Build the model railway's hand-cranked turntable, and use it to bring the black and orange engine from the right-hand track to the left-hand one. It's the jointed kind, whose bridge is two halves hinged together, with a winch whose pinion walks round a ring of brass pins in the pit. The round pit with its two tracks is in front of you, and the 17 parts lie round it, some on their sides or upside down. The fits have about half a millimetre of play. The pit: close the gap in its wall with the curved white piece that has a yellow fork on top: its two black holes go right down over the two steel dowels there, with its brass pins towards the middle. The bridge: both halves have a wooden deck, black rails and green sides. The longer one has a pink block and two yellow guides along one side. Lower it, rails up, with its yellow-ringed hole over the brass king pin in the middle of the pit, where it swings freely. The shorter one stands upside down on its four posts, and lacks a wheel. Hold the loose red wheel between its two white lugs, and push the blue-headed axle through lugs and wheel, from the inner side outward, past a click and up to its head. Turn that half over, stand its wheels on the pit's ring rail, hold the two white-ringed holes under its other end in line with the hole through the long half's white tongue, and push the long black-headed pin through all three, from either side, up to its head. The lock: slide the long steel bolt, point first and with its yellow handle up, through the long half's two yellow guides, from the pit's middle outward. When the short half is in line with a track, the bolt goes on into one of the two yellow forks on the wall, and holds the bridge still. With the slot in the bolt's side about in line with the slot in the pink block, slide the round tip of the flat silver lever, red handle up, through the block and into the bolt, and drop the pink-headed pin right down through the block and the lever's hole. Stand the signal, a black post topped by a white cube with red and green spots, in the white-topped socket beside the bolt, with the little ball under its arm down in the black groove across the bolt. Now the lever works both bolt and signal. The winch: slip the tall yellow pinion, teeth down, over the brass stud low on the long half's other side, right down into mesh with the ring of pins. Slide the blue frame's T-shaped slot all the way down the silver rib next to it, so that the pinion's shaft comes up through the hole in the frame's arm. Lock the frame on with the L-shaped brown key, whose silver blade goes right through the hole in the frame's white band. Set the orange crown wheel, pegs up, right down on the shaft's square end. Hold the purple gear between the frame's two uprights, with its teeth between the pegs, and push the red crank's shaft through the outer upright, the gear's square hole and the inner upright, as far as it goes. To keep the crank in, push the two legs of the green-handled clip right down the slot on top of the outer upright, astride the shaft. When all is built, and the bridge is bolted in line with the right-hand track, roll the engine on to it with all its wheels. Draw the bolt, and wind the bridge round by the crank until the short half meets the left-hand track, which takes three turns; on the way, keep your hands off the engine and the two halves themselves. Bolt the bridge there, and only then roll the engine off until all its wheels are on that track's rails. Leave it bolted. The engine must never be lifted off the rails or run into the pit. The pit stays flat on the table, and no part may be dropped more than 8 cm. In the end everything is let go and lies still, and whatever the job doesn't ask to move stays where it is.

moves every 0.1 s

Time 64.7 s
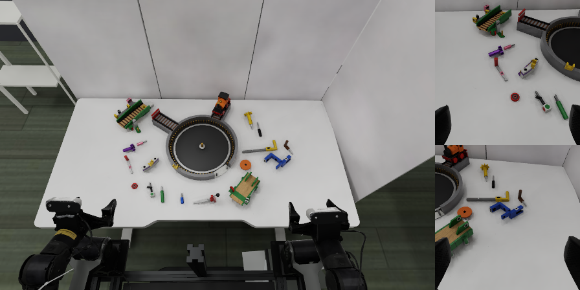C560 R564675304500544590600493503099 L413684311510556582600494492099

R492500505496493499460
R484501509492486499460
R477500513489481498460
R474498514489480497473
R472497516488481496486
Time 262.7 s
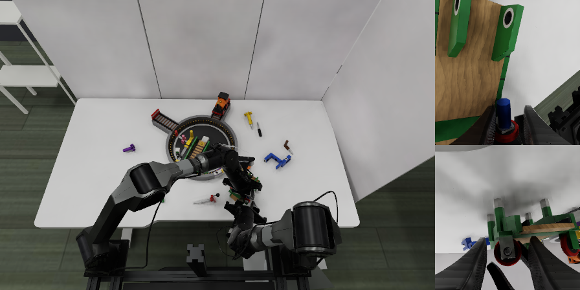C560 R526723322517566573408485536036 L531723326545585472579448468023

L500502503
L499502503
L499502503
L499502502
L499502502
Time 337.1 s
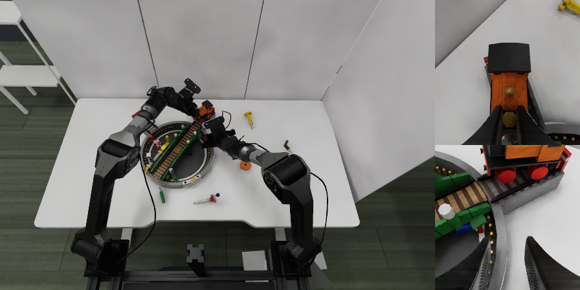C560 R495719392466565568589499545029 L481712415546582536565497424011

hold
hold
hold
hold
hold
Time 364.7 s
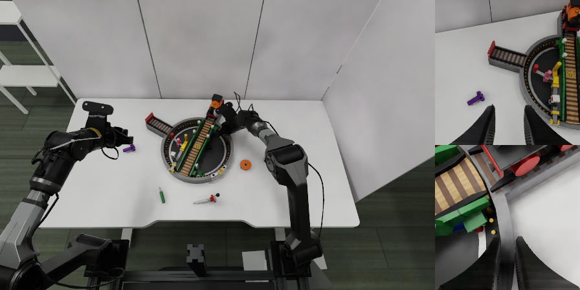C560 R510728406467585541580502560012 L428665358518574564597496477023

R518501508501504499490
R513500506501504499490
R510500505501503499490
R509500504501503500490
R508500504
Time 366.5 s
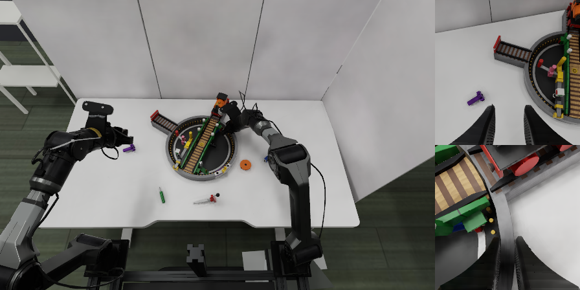C560 R514728408469585543581500558013 L428665358518574564597496477023

R498500500500501500514
R498500500500500500511
R493501497
R493500497
R494500497
R494500497
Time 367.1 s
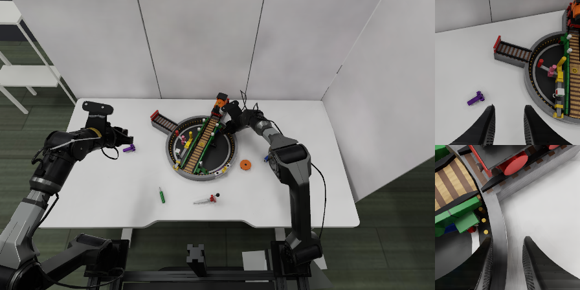C560 R516728409471585544583500556025 L428665358518574564597496477023

R494500497
R494500498
R495500498
R495500498
R495500498
R495500498
R496500498
R496500498
R496500498
R497500498
R498501498
hold
R502490496
R504479493
R511466493503503501500
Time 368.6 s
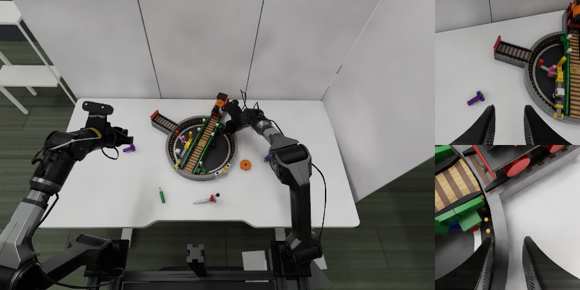C560 R516726408470585544582499557025 L428665358518574564597496477023

R517457494507506501500
R524468501512511501507
R530480510516514501507
R532492515519516502500
R533498516520516503500
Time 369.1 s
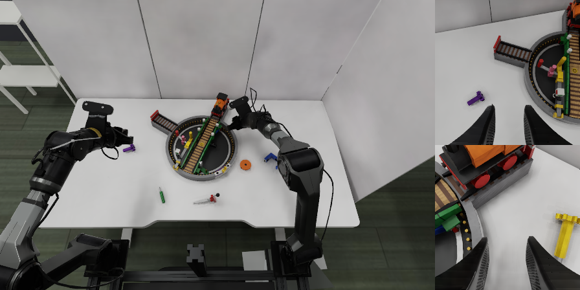C560 R524717409477575561590492544032 L428665358518574564597496477023

R533500515521515506500
R532500515522513508500
R531503513522511511500
R528505511521509513500
R518506506515506511500
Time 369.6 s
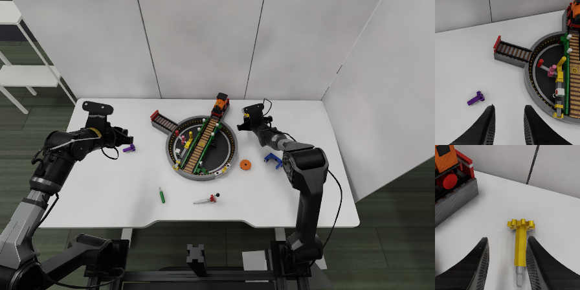C560 R537719414483553583597493525032 L428665358518574564597496477023

R512512503509503509500
R508513502506502506500
R506514501505501506500
R507514500504501505500
R505511499502501504500
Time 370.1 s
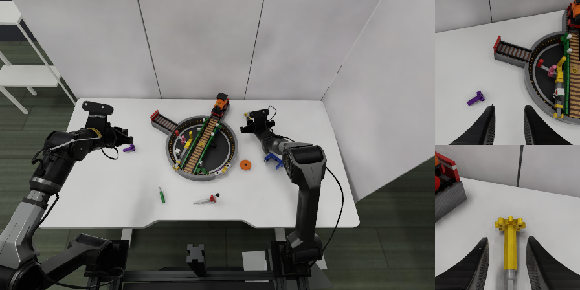C560 R540724416482544588598498521032 L428665358518574564597496477023

R503509500
R501509501
R500509502
R500507504
R500503505
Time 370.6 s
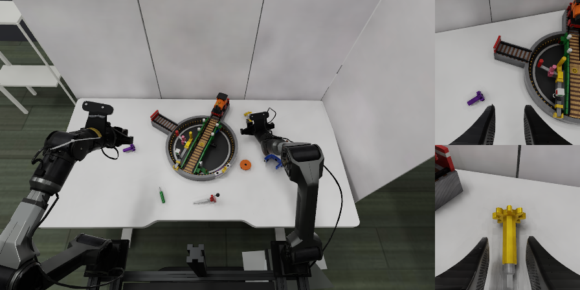C560 R540729416482545588598500521032 L428665358518574564597496477023

R500500504
R500498503
R501498502
R501497501
R501498501
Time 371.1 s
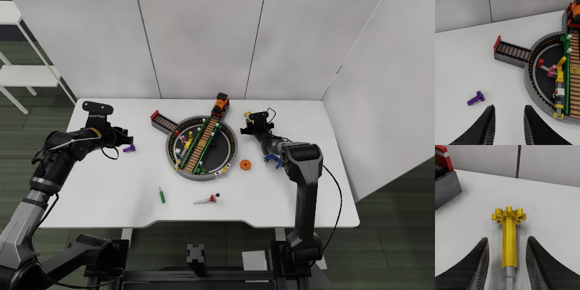C560 R540729417482544588598500521032 L428665358518574564597496477023

R501498501
hold
hold
hold
hold
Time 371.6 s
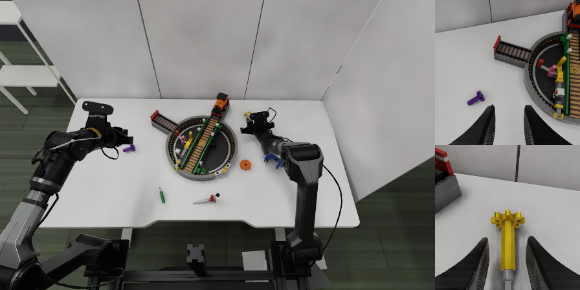C560 R540728417481543588598500521032 L428665358518574564597496477023

hold
R499505503
R498509506
R498510507
R498506506
R498504505
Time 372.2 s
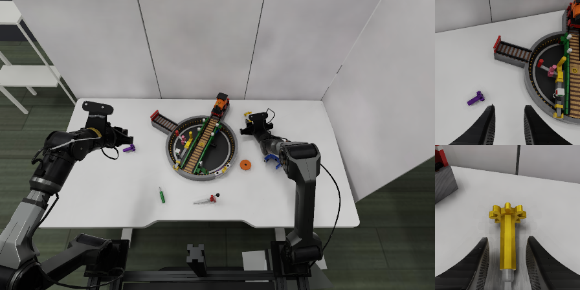C560 R540732419481544588598500521032 L428665358518574564597496477023

R498503506
R498504506
R498505506
R498504505
R498502505
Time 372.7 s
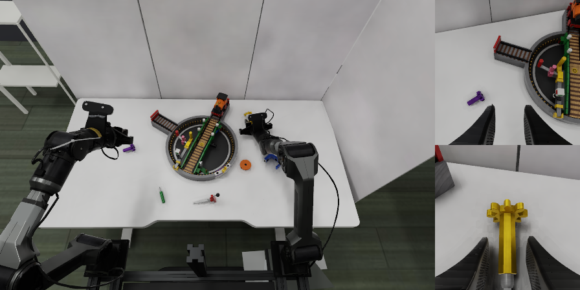C560 R540735421481544588598500521032 L428665358518574564597496477023

R498500504
R498499503
R498498502
R498498501
R499498501
R499498501
R499498501
R499498501
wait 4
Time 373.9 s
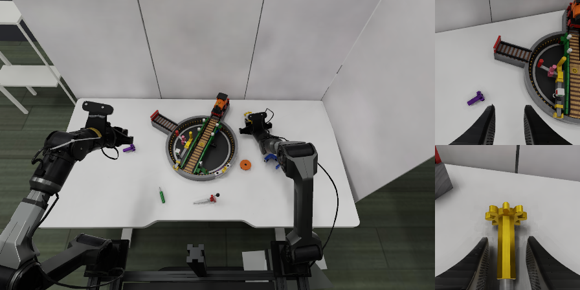C560 R540735421481543588598500521032 L428665358518574564597496477023

R500500500500500500469
R500500500500500500469
R500500500500500500483
R500500500500500500487
R500500500500500500487
R500500500500500500487
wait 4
